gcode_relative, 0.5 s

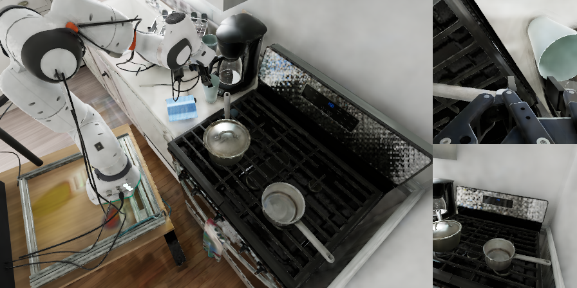R 499 147 199, 33 0 -94, 34 93 12, 40. Camera 132 -601 976, 26 48 -84, 88 -47 0

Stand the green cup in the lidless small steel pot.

G91 G1 X4.1 Y16.3 Z-5.2 A0.0 B-1.2 C0.2 S40.5
